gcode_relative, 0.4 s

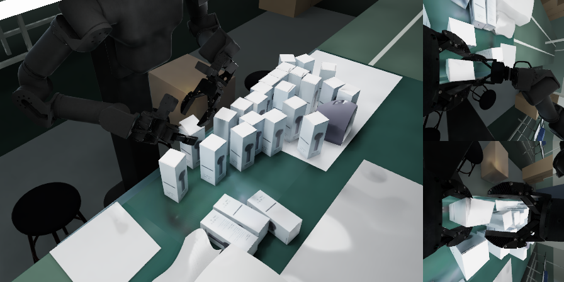R 153 2 142, 9 78 -62, 99 -11 0, 68. L 158 12 217, -14 -70 -70, -99 10 11, 80. Camera 893 -746 1022, -49 58 -65, 77 64 -1

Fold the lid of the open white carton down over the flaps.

T1 G91 G1 X0.0 Y0.0 Z0.0 A0.0 B0.0 C0.0 S65.2
T2 G91 G1 X10.1 Y-0.7 Z0.2 A-0.3 B-2.3 C0.0 S80.3
